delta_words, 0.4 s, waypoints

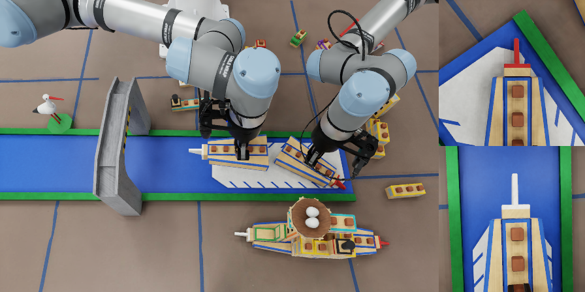R 81 662 306, 1 100 2, 0 -2 100, 14. L 287 717 305, 0 100 -1, -57 0 -82, 31. Camera 791, 4 91 42, 100 -5 0

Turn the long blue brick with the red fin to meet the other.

R right 0 tipaway 0 close 13 L right 3 down 12 near 1 tipaway 0 open 1
